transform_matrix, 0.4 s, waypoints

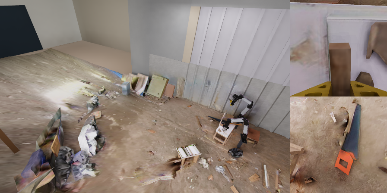R 275 -314 305, 46 -1 -89, -2 -100 0, 94. L 336 254 67, 0 0 -100, 94 -33 0, 15. Camera 1019 2453 2089, 32 -75 -58, -92 -39 0
right matrix: 0.887 -0.016 0.461 0.275 -0.013 -1.000 -0.008 -0.314 0.461 0.001 -0.888 0.305; gripper: 0.094
left matrix: 0.332 0.943 -0.003 0.336 0.943 -0.332 0.002 0.254 0.001 -0.003 -1.000 0.067; gripper: 0.015

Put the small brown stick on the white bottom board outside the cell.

right matrix: 0.887 -0.016 0.461 0.274 -0.013 -1.000 -0.008 -0.314 0.461 0.001 -0.887 0.305
left matrix: 0.365 0.931 0.005 0.343 0.931 -0.365 0.001 0.252 0.003 0.004 -1.000 0.035; gripper: 0.000
